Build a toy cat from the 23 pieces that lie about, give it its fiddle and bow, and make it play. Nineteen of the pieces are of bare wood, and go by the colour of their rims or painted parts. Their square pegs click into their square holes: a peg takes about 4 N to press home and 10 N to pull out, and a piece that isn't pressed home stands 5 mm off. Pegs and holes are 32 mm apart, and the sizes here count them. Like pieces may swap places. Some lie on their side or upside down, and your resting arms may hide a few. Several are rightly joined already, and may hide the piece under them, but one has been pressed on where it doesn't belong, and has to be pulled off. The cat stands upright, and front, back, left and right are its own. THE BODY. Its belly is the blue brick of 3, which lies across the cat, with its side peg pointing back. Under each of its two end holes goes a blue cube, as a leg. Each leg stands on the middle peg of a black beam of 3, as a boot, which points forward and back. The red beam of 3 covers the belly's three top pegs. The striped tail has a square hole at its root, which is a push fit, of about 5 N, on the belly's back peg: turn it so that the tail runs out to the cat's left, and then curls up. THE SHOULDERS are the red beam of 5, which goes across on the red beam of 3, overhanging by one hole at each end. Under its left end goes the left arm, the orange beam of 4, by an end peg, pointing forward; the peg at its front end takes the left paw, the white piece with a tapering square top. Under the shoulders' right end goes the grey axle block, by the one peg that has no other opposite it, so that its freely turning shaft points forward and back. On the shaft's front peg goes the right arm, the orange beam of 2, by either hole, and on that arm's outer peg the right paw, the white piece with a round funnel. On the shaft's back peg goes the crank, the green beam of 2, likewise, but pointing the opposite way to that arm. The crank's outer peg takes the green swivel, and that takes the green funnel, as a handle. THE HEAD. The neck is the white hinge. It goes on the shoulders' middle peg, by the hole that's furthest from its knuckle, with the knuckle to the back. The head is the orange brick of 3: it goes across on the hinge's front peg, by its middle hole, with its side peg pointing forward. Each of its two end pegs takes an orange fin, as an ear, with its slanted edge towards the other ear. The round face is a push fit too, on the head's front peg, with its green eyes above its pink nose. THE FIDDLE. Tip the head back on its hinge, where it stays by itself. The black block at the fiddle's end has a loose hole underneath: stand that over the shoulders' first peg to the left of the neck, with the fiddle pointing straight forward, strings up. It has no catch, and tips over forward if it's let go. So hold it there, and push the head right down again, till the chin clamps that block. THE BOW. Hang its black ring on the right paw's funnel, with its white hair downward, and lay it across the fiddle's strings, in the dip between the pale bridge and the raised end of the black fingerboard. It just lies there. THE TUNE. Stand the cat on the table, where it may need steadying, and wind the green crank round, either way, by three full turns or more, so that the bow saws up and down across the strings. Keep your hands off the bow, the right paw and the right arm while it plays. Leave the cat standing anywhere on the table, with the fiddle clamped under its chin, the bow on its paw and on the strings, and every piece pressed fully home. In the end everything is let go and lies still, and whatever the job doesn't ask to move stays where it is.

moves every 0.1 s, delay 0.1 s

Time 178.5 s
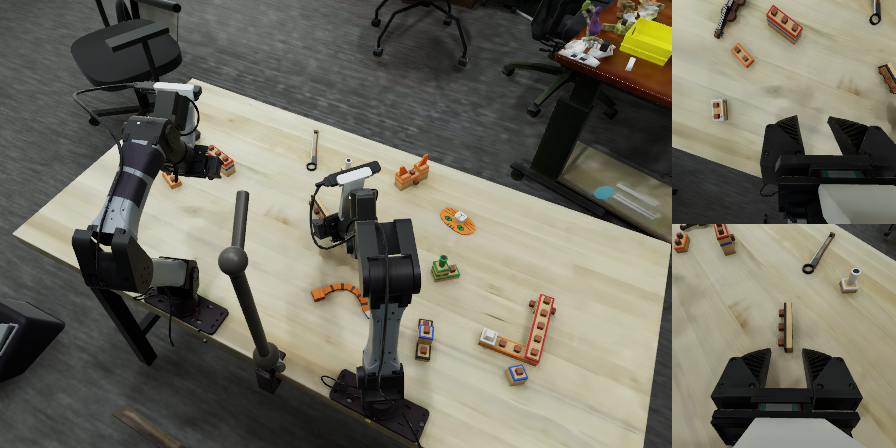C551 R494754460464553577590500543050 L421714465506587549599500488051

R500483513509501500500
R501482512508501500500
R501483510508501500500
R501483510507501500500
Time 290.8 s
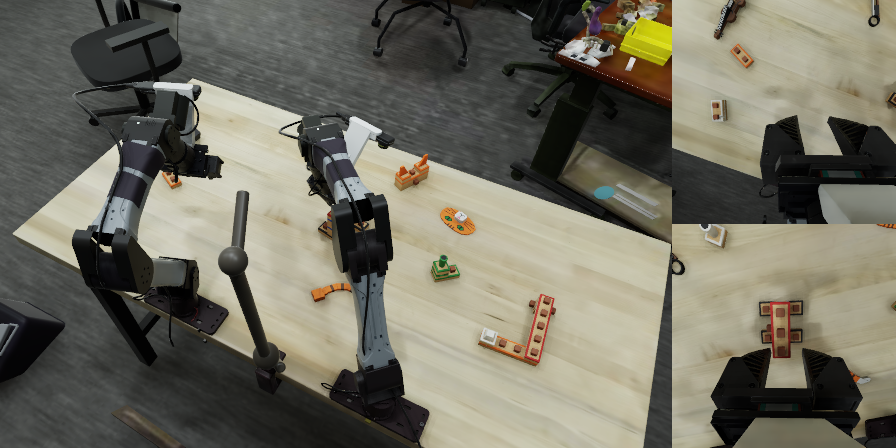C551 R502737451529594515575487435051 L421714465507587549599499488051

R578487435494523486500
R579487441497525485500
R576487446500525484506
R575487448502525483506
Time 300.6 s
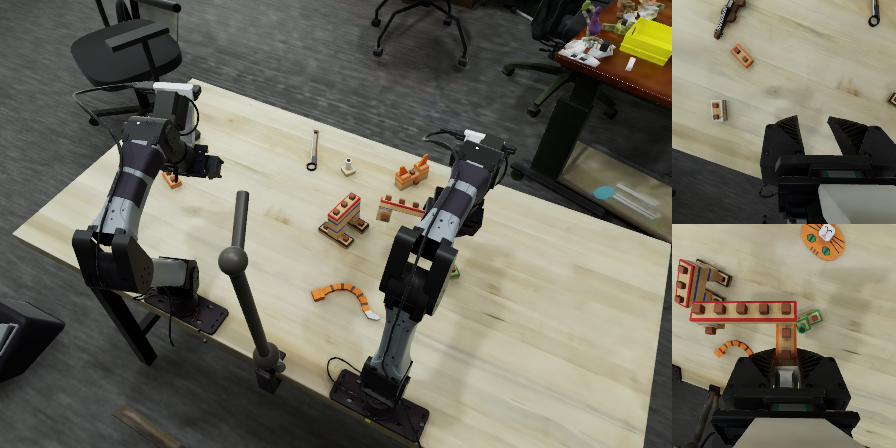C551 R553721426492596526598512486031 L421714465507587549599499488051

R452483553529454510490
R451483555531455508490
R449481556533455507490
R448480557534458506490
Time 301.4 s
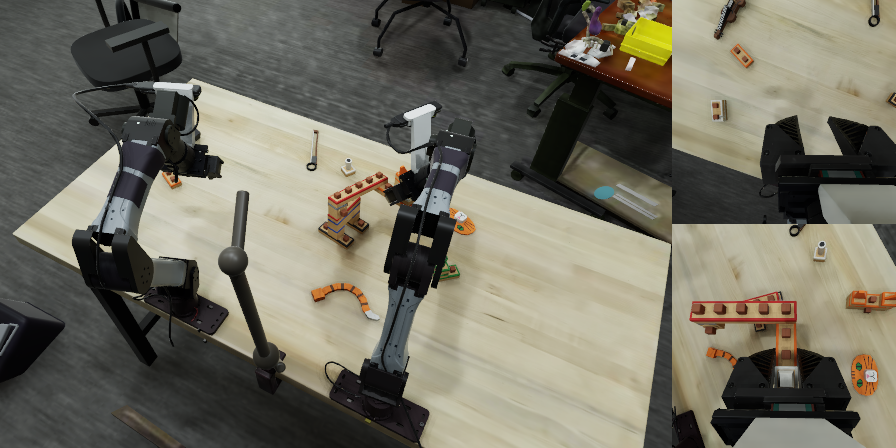C551 R532724453456579543576506565031 L421714465507587549599499488051

R479501525517486504490
R485503516512492505490
R486505510508494505490
R486503508506495506490
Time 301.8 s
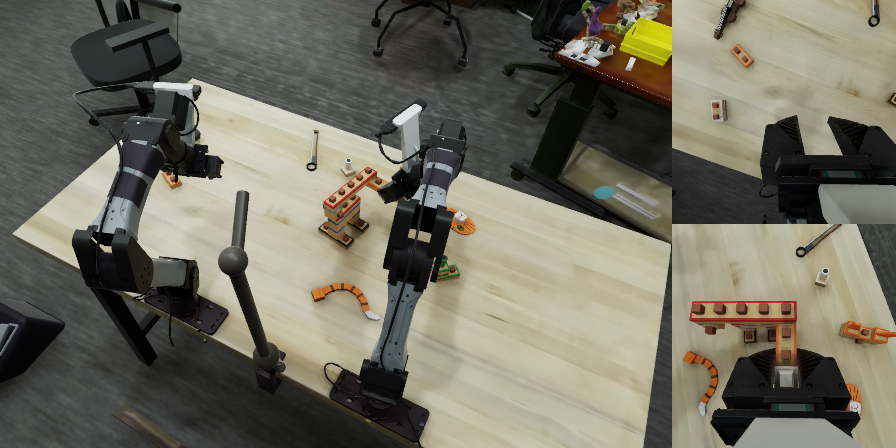C551 R529729460452574547568496574031 L421714465507587549599499488051

R486500507506495506490
R486497506505496506490
R486494504504496506490
R486492503504496507490
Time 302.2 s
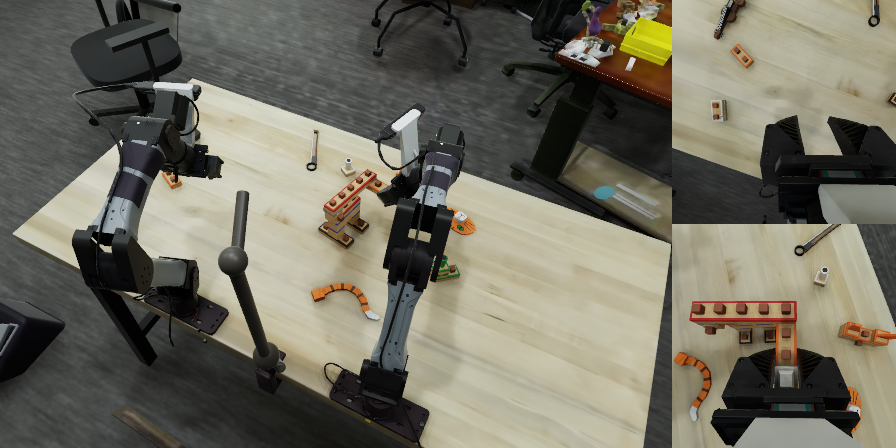C551 R529731461452573549567494574031 L421714465507587549599499488051

R486492502503496507490
R486492502503496507490
R486492501503496507490
R486492501503496507490
R486492501503496507490
R486492501503496507490
R486492501502496507490
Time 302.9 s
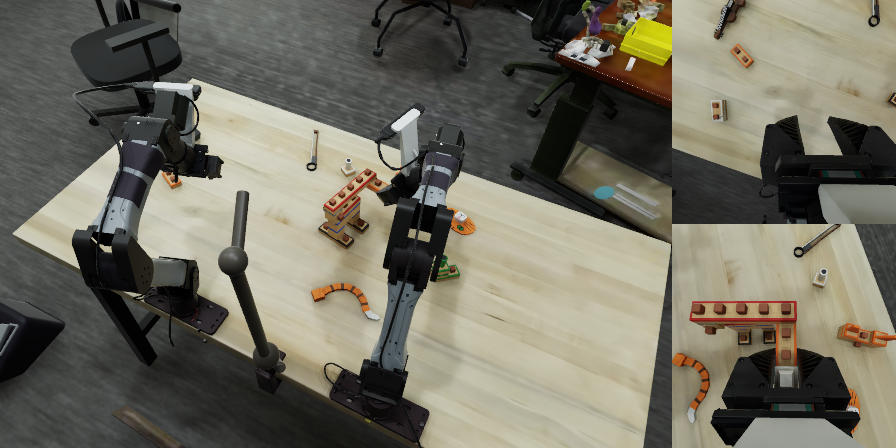C551 R529731462452572549567494574031 L421714465507587549599499488051

R487493500502496506490
R490494500502497505490
R492494500502498504490
R493495500501498503490
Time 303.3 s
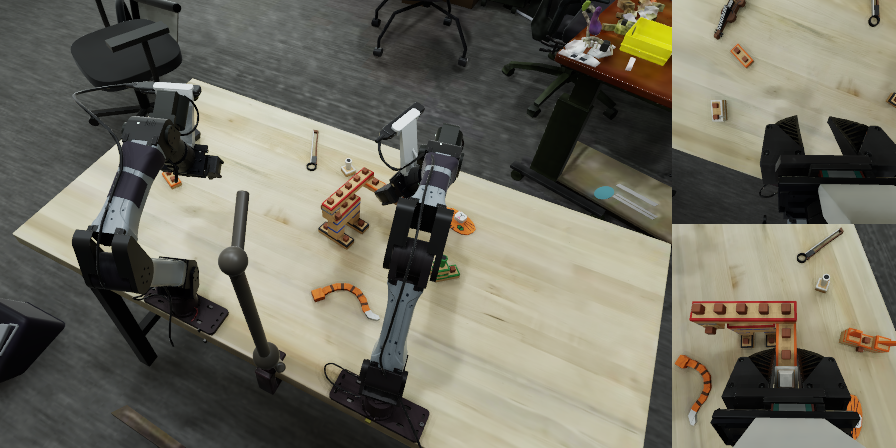C551 R528731462449571549566495575031 L421714465507587549599499488051

R493495500501498503490
R493494500501498503490
R493494500501498503490
R494494500501498503490
R494494500501498503490
R494494500501498503490
R494494500501498503490
R494494500501498503490
R494494500501499503490
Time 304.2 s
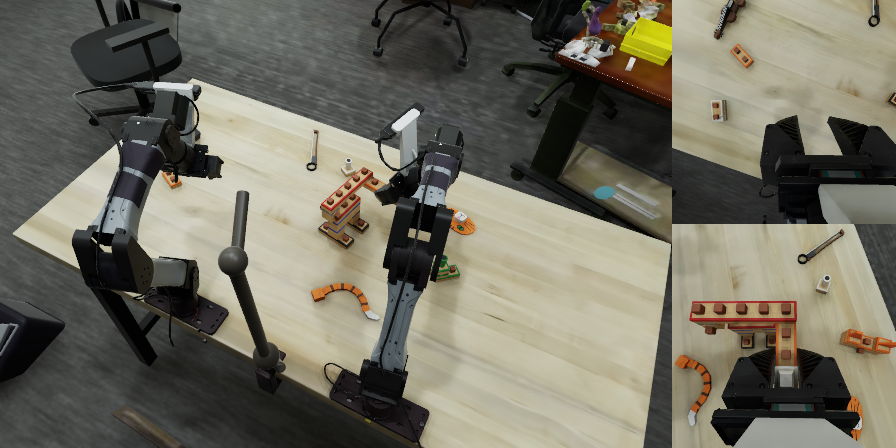C551 R527731462449570549565495576031 L421714465507587549599499488051

R495495500
R495495500
R494499499
R492504499502498502490
R491508499503498503490
R492508499503498503490
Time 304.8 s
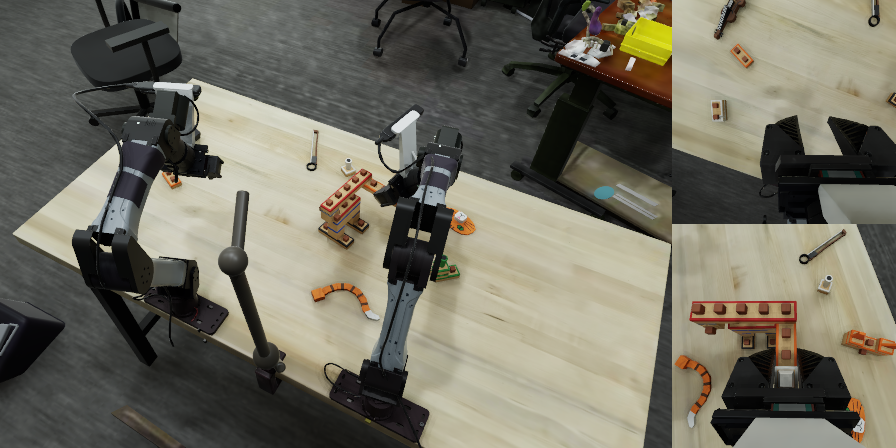C551 R526734462447570548565497576031 L421714465507587549599499488051

R494504502504499502490
R495501504505499501490
R496500504505499501490
R496499502504499501490
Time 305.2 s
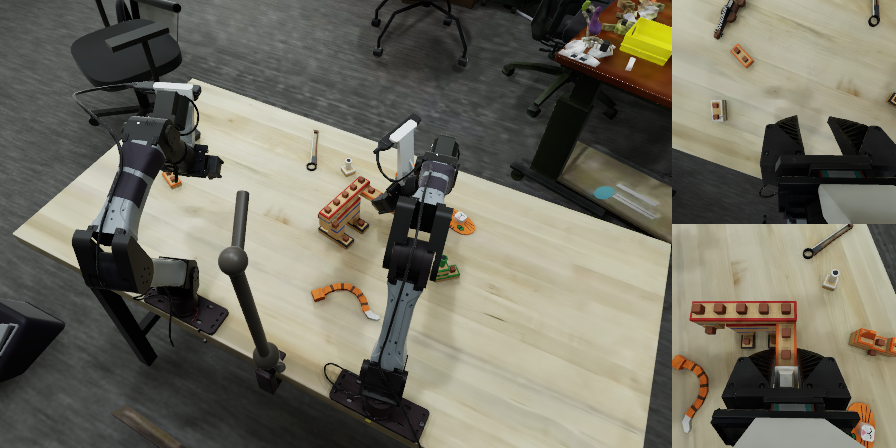C551 R526739461447570548564496576031 L421714465507587549599499488051

R496498502503499502490
R496497502503499502490
R496496501503499502490
R496496500
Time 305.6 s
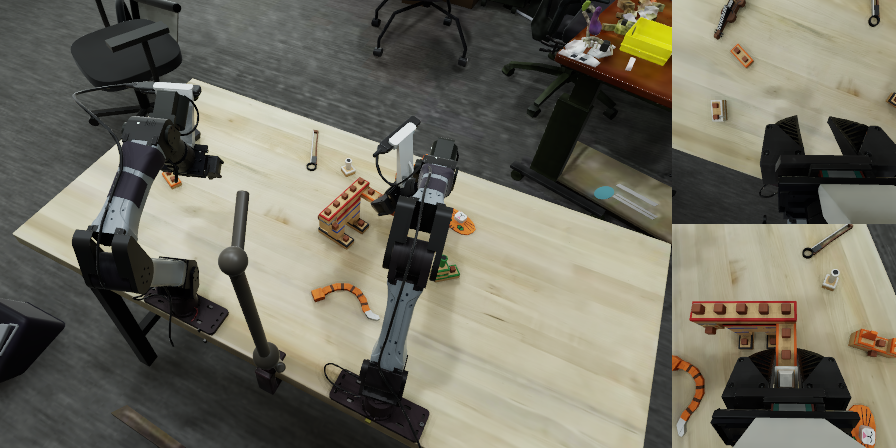C551 R526740462447569549564495576031 L421714465507587549599499488051

R496495500
R496494500
R496494499
R497495499
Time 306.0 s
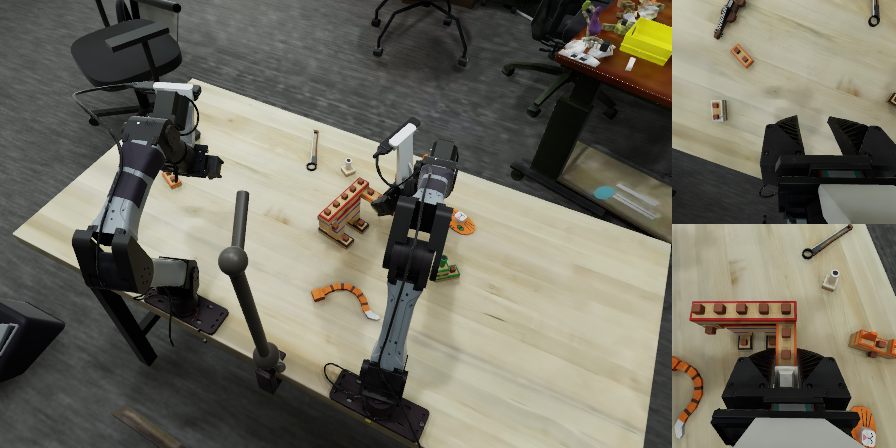C551 R525740462446568549564495577031 L421714465507587549599499488051

R497495499
R497495499
R497495499
R497495499
R498495499
R497495499
R498495499
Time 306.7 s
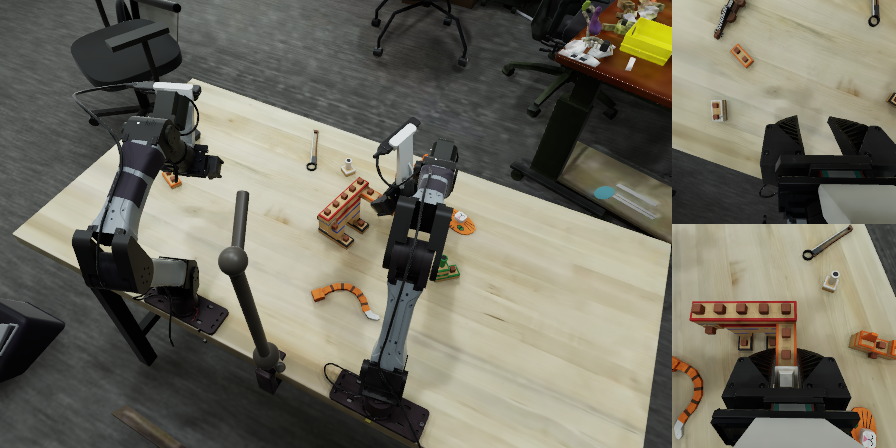C551 R525740462446568550564495577031 L421714465507587549599499488051

R498495499
R498495499
R498495499
R498495499
R498495499
R499495499
R499496500
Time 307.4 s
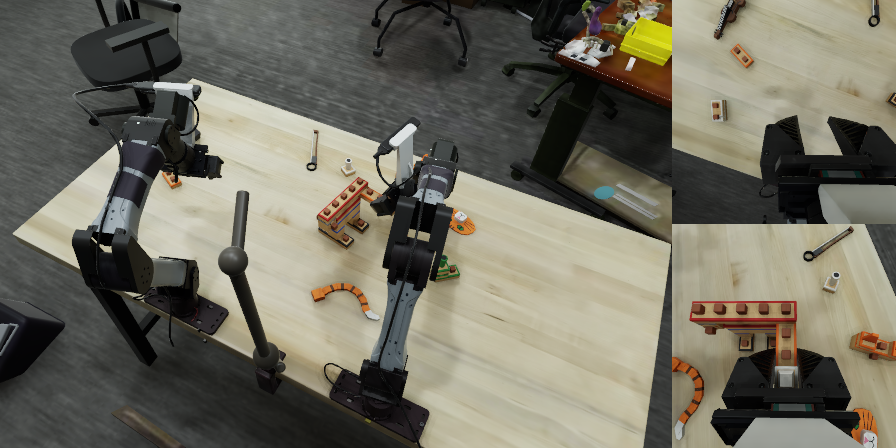C551 R525740462445567550564495577031 L421714465507587549599499488051

R500496500
R500496500
R500496500
R500496500
R500496500
R500493500
R500489500
R500486500
R500483501
R501484503
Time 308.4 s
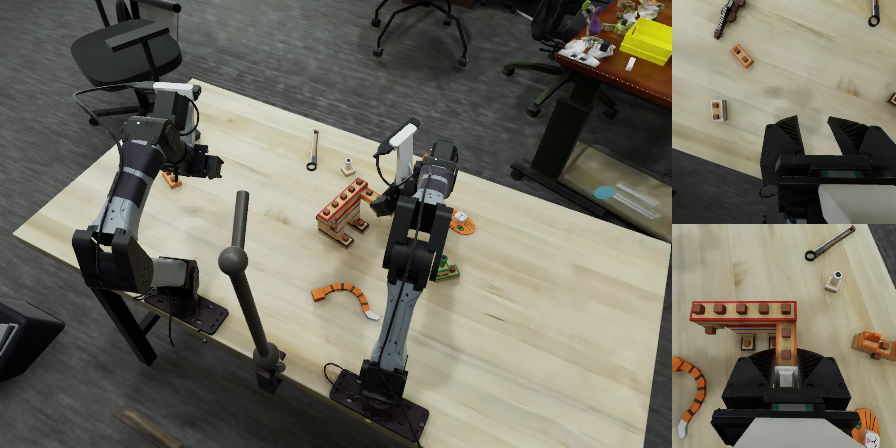C551 R524739461445568549564497577031 L421714465507587549599499488051

R501486503
R502491503
R502495503
R503496504
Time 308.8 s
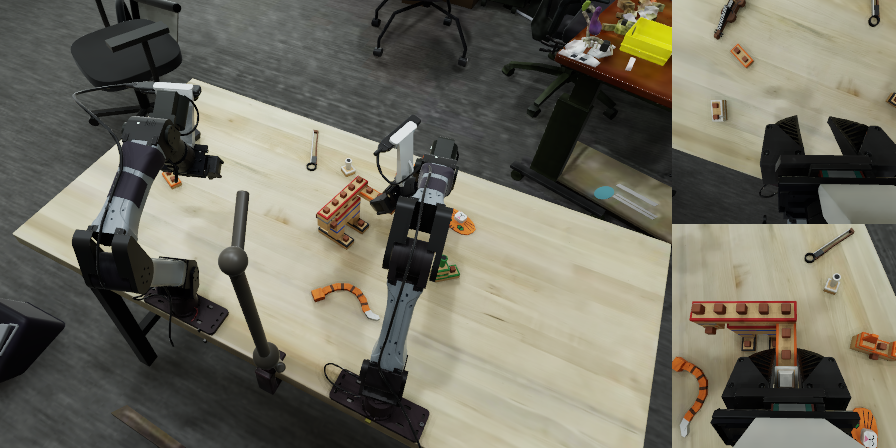C551 R525738462445568549564496577031 L421714465507587549599499488051

R503498505
R503499505
R503499505
R503499505
R503499505
R503499505
R503499505
R503499504
R503500504
R502502502
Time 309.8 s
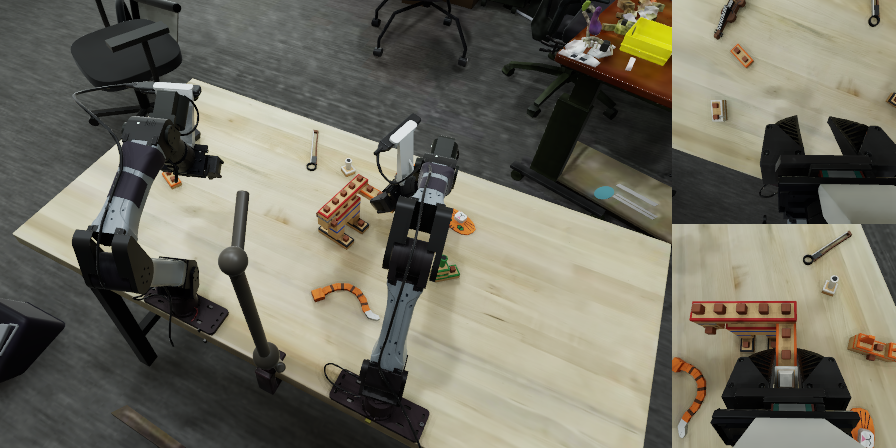C551 R525737462445567550564495577031 L421714465507587549599499488051

R502503501
R502503501
R502503501
R502503501
R502503501
R502503501
R501504501
R501504500
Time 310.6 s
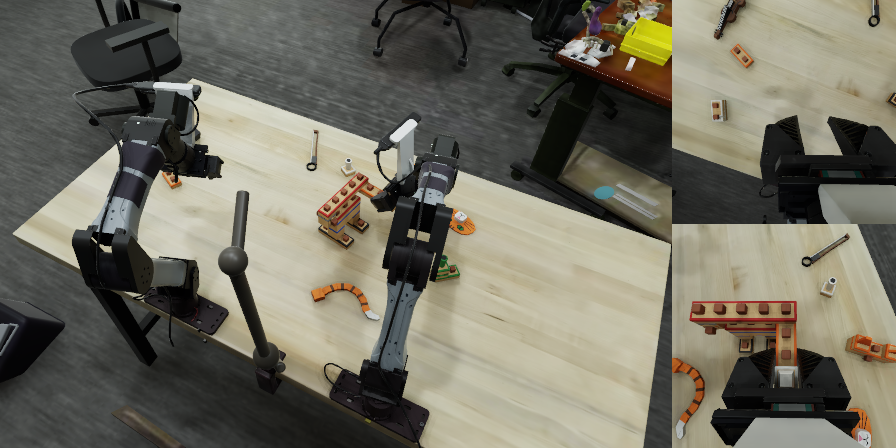C551 R525737463445567550564494577031 L421714465507587549599499488051

R500504500
R500504500
R500504500
R501504500
R501504500
R500504500
R500503500
R501503500
R501503500
R500504500
R500504499
R500504499
R501505499
R501506499
R501506499
R501507499
R501507499
R501507499
R501507499
R501506499
R501506499
R501504499
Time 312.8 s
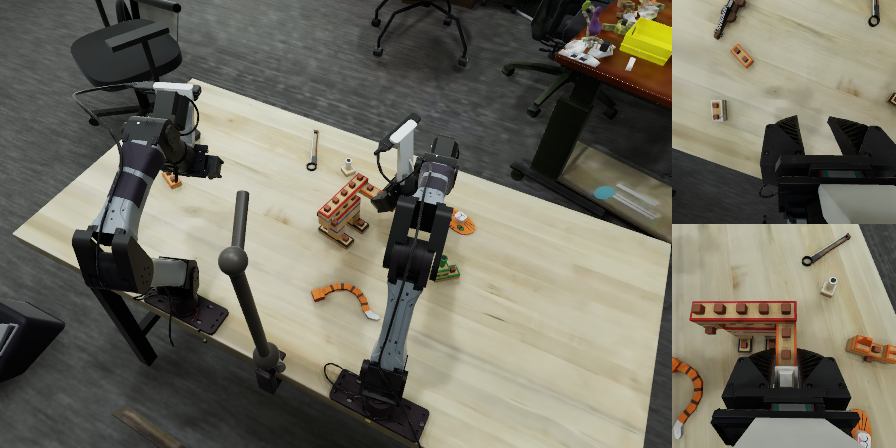C551 R525738463445567550563494577031 L421714465507587549599499488051

R501503499
R501503499
R501503499
R501503499
R501503499
R501502499
R501502499
R501502499
R501502499
R501502499
R501502499
R501502499
R500502499
R500502499
R500502499
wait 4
R500503499
R500504498
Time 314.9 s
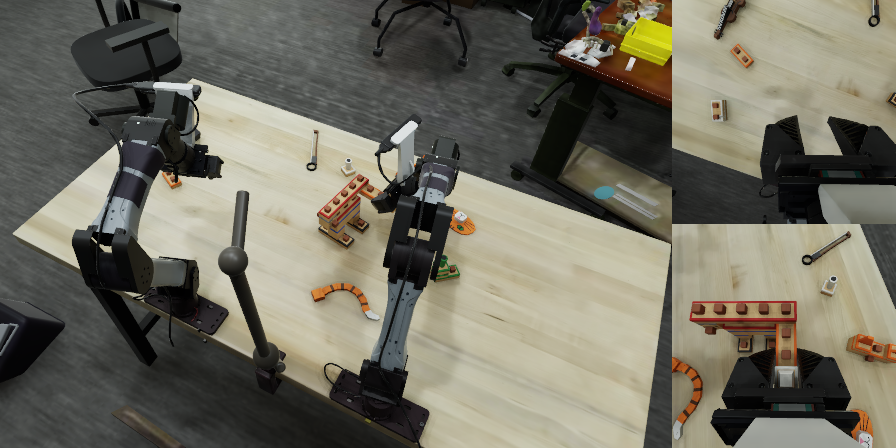C551 R525739463445567550563495577031 L421714465507587549599499488051

R500505498499500500490
R501505499498500500490
R500506499
R500507499498500501490
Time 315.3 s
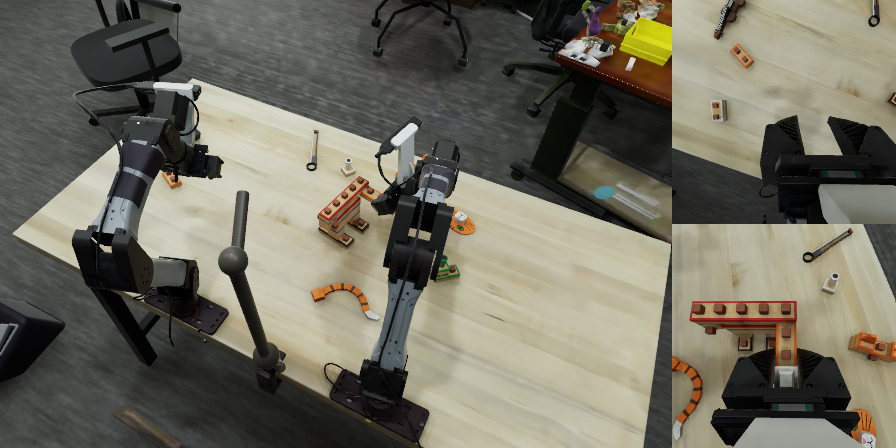C551 R525740463445567549563496577031 L421714465507587549599499488051

R500507499498500501490
R499508499497500501490
R499507499
R499505499
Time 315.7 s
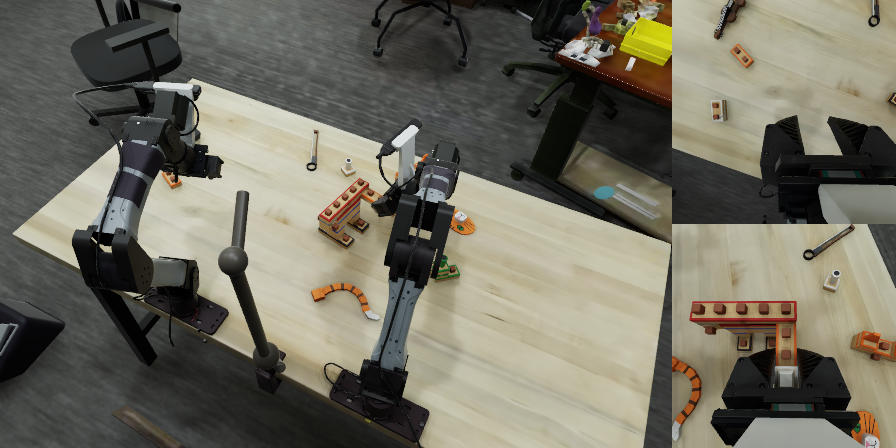C551 R525742463444567549564497577031 L421714465507587549599499488051

R499503499
R500500499
hold
R505514495496501495490
R511528491493501490490
R518544484489502484490
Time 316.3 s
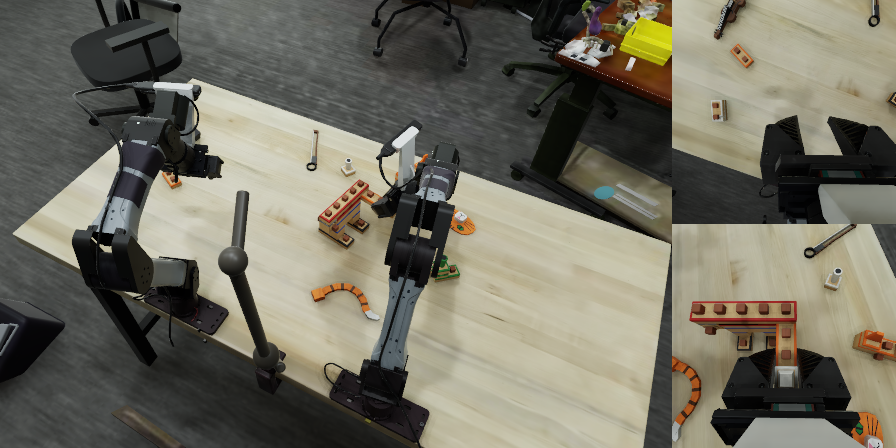C551 R525743463444567548563498577031 L421714465507587549599499488051

R525559478485502479490
R533573468479502474490
R543588458473502467490
R550600448468502462490
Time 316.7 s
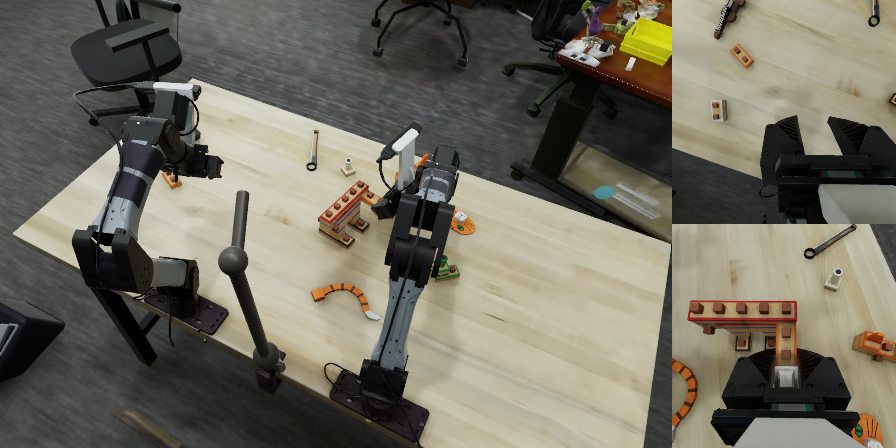C551 R525744463443566549563496578031 L421714465507587549599499488051

R557610439463501458490
R557608439463502458490
R556606439462502459490
R556605440463502459490
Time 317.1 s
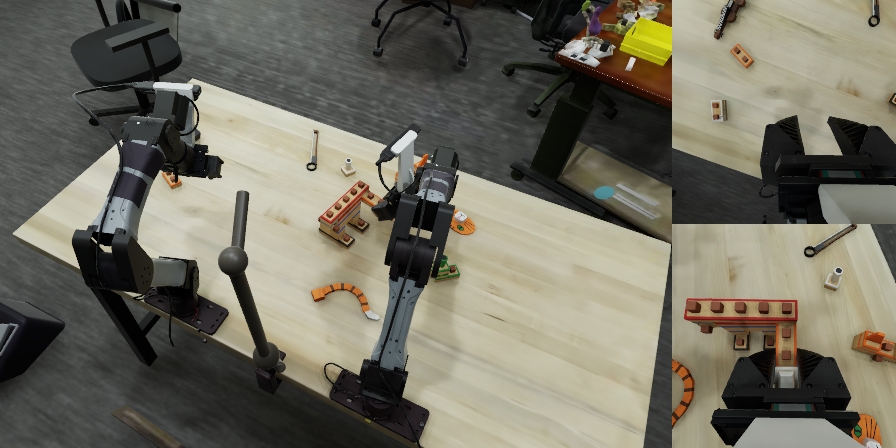C551 R526745463444566549562495578031 L421714465507587549599499488051

R556605440463502459490
R556605440463502459490
R556605440463502459490
R556605440463502459490
R556605440463502459490
R556605440463502459490
R556605440463502459490
R538572458474502472490
R521538476485501484490
R509518488492501493490
R498497500499501500490
R499498499498501500521 L510500502499505501500
R500500499498502499521 L520500504498510503500
R503493495497502499519 L541501509498520505500
R507486493497502499500 L555500513498527506500
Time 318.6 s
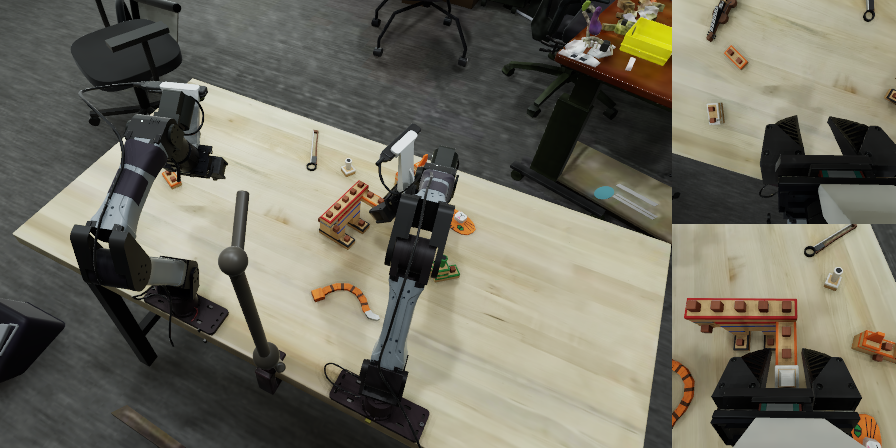C551 R526745463444566549562495578050 L426715466509588547598499481051

R513470486495505499500 L569499512499531505500
R518454483494509499500 L576498511500533504500
R519437474493513497500 L582497506501533502491
R518426465491517496500 L584497501501533499491
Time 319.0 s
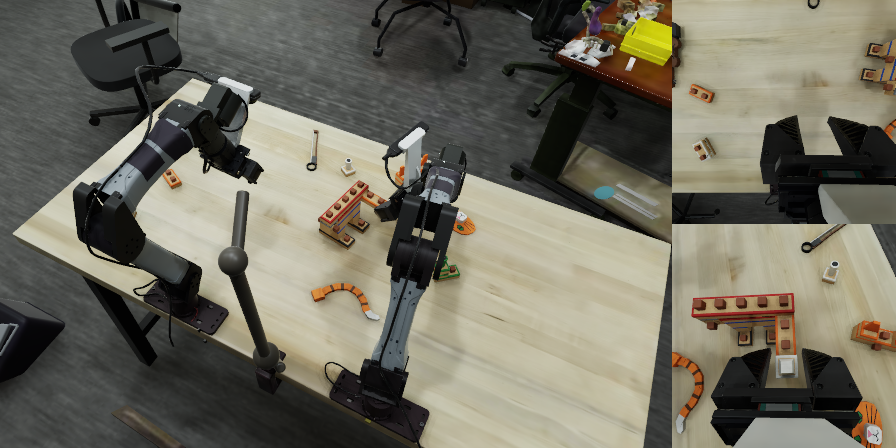C551 R530738460446568549567500574050 L453717467521591535583502444048

R521431451488524494500 L586497497501531497479
R525443441484530493500 L587497494500530495484
R529468433482536494500 L587497494501528494474
R530490430480539495500 L585497495501525493482
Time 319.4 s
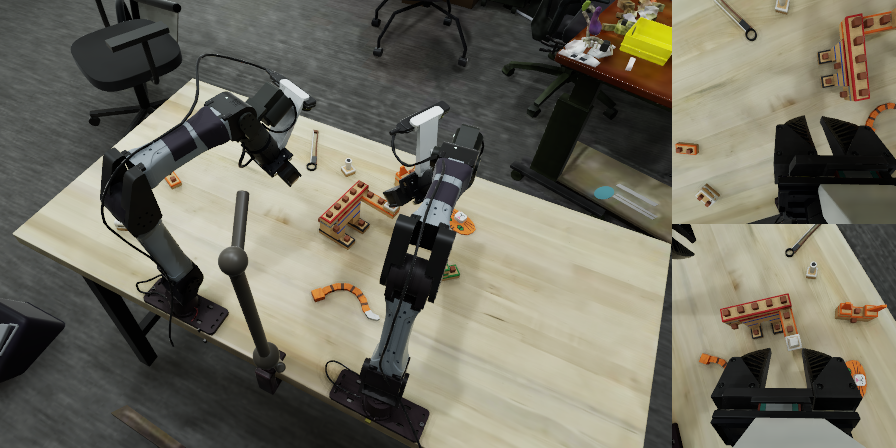C551 R536716447462573557583500556050 L480718464532591525561501421018

R529506434481539496500 L576497497502521493483
R530508442484537496500 L569497498502517494492
R528505452488533495500 L553500499502512495500
R526502458491531495500 L542504500501509496500
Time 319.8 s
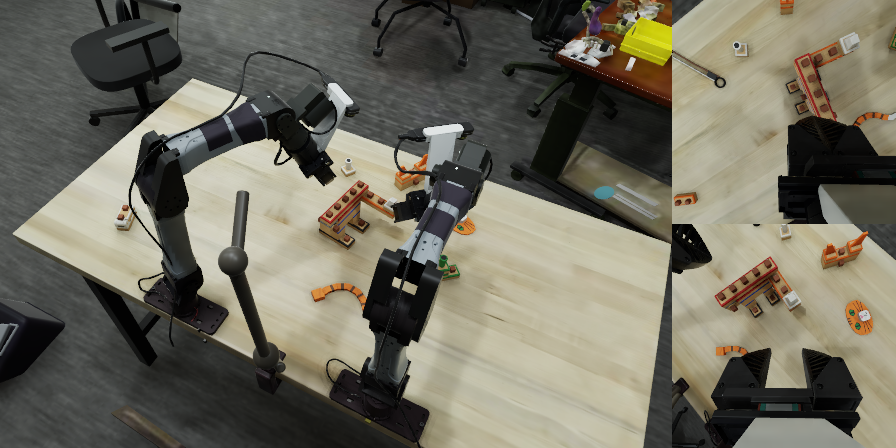C551 R541717430480581555596505528050 L500719463539590520547499412000

R521500465493526495500 L526509500501506497500
R519499470494522496500 L517511500501504498500
R515499480496515496500 L511510500501503498500
R511499486496510497500 L508513498500503499500
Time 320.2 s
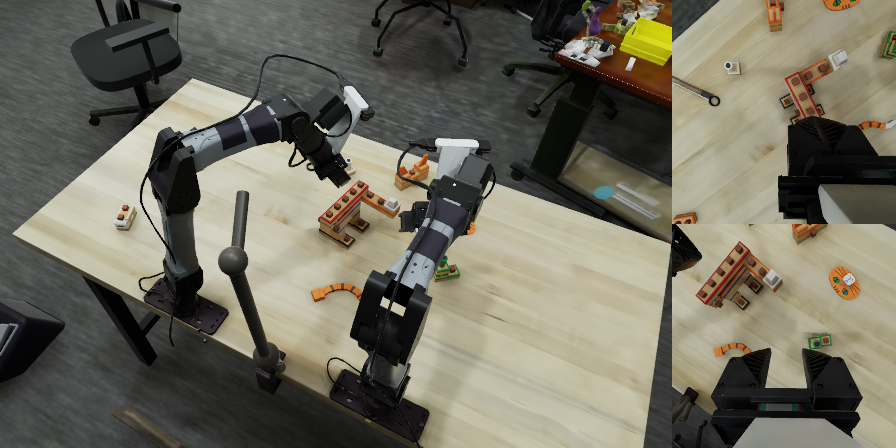C551 R545717422493584553600504506050 L507721463542589519543499410000

R506500490497506497500 L505512498
R505499491498505497500 L505508497
R505498491498504496500 L505505497
R505498492498504496500 L504505497
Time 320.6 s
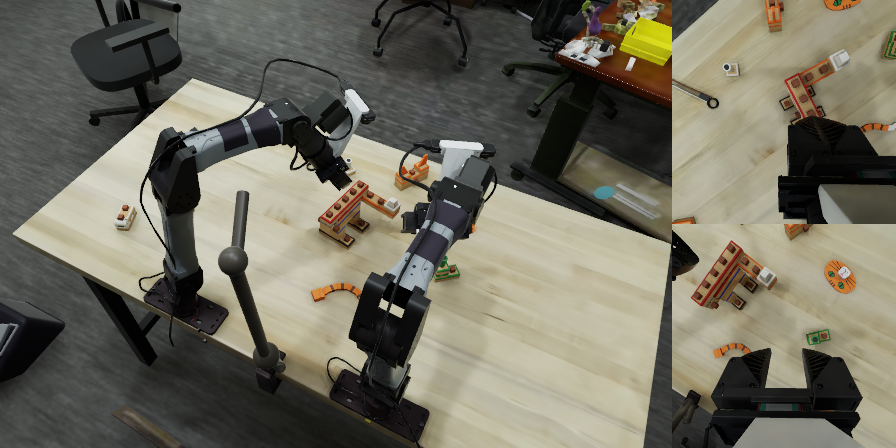C551 R546717421495585552600505502050 L508723463542588520543500410000

R505497492498504496500 L504505496
R505497492498503496500 L503505496
R504497492499503496500 L503505496
R504497492499503496500 L503505496
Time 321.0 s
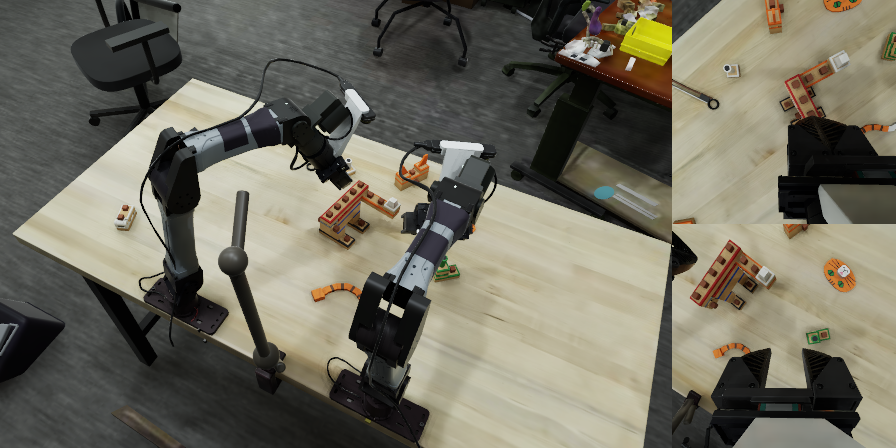C551 R546717421495585552600505501050 L508723463543588520543500410000

R504497492499503496500 L503505496
R504496493499503496500 L503505496
R505496493499503496500 L503505496
R504497494499502497500 L503505496
R503498495499502497500 L502505497
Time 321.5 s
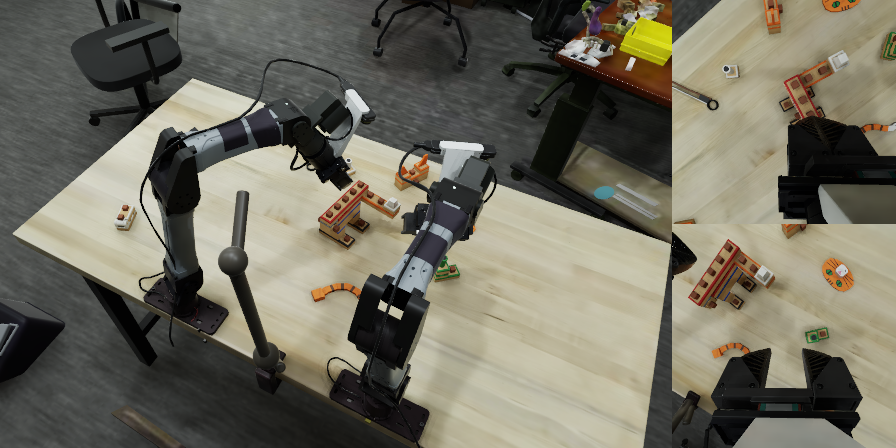C551 R546717420497585552600504500050 L508723463543588519542499409000

R503498495498502497500 L502504499
R503498495498502498500 L501503500
R503498495499502498500 L501503500
R502498496499502498500 L501503500
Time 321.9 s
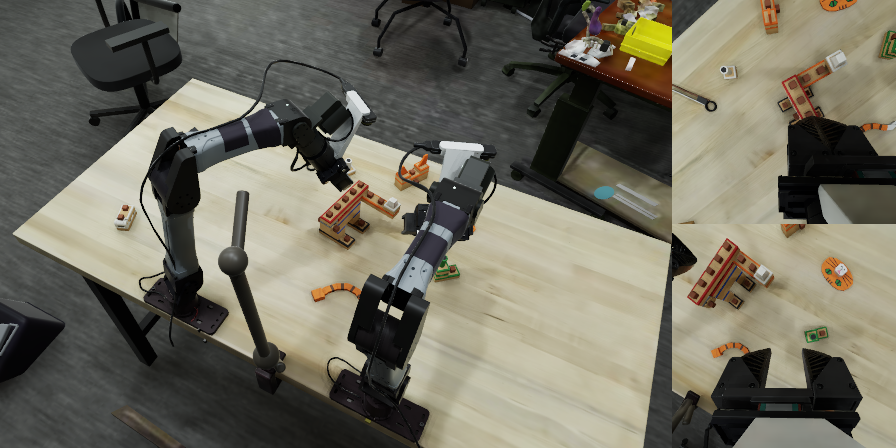C551 R546717420497585552600503500050 L508723462543588518541499409000

R502498496499502498500 L501503500
R502498496499502498500 L500503500
R502498496499502498500 L500503500
R502498496499502498500 L500503500
R502498496499501497500 L500503500
R503498496499501497500 L501503500
R503498496499501497500 L500503500
R502498496 L500503500
R502498496 L500509499
R502498496 L500514498
R503498496 L500517497
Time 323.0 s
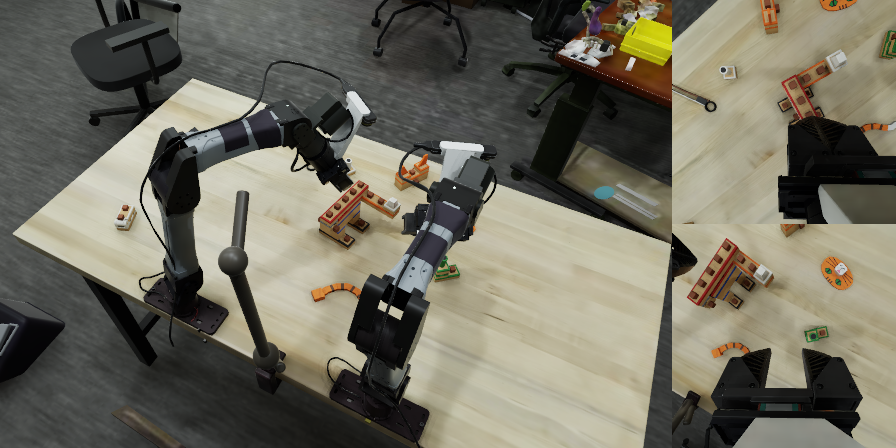C551 R546717420497586552600504500050 L508725462543589518541499409000

R503498496 L502514498
R502497496 L503509500
R501497497 L503506501
R501497497 L503503502
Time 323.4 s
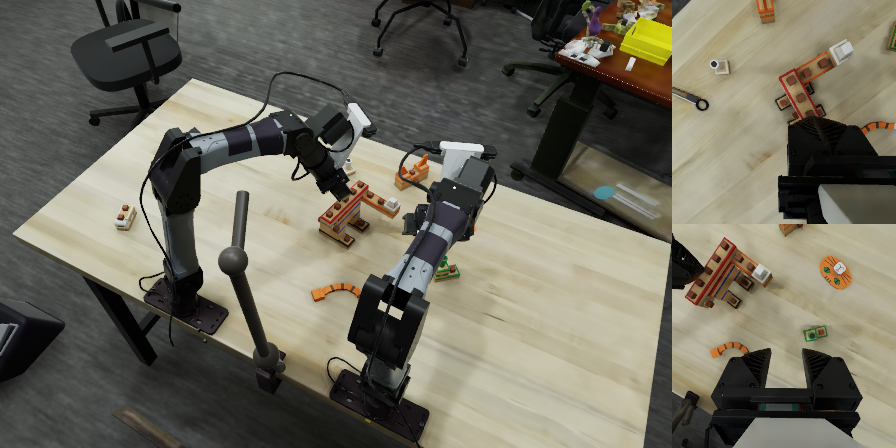C551 R547717420498586551600503499050 L508731461541590517540499408000

R501497497 L502502502
R501497497 L502499502
R501497497 L501498501
R501497497 L500498500
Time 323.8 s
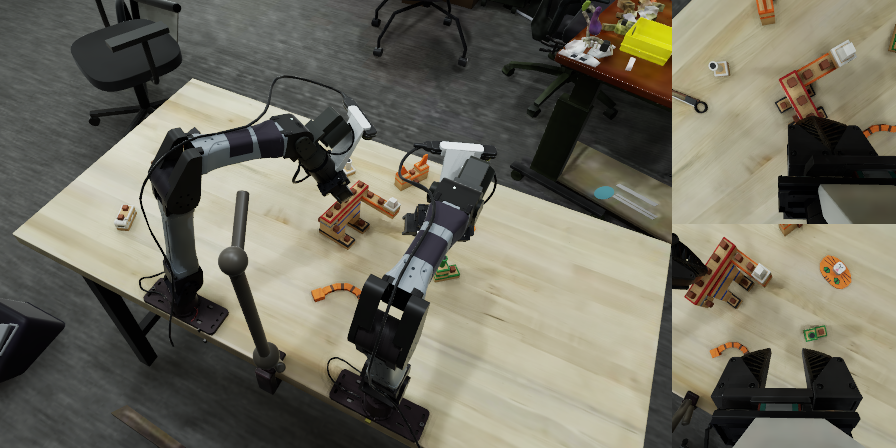C551 R547717420498586551600503499050 L509733462542589517540499408000

R501497497 L499498499
R501497497 L499498499
R501498498 L499498499
L498498499
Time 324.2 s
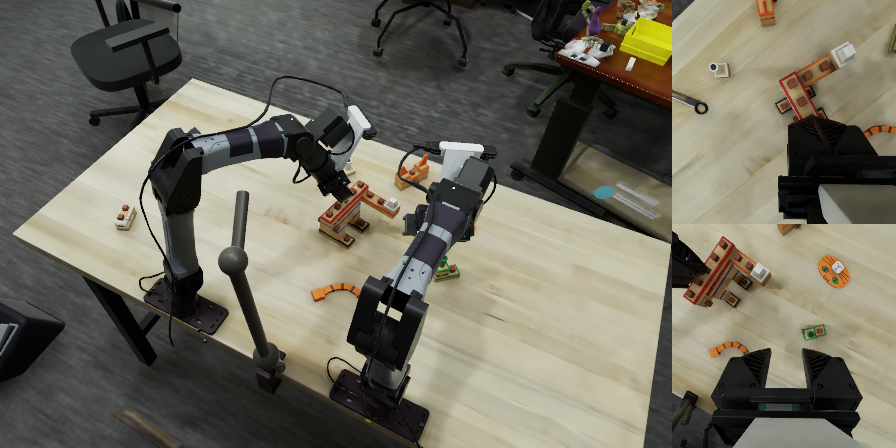C551 R547717419499586551600502499050 L509733462543589518540499408000

L498498499
L498498499
L498498499
L498498499
L498498499
L498498499
L498498499
L498498499
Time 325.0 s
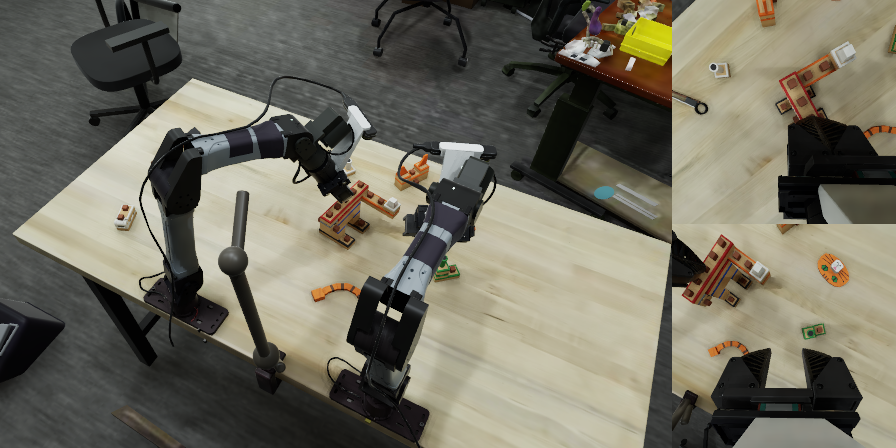C551 R547717419500586551600501498050 L509733461543589518540499408000

L498498499
L498498499
L498498499
L499498499
L499498499
L499498500
L499498500
L499498500
L499498500
L499498500
L499499500
L499500500
L499501501
L499502501
L499503501
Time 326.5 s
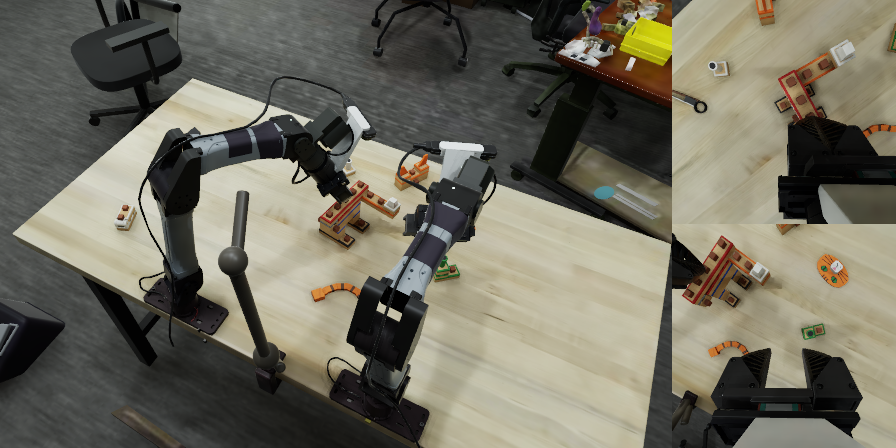C551 R547717419500586551600501498050 L508733461543589517540499408000

L500504501
L497509500499500502500
L495514499498500503500
L488524494496499508500
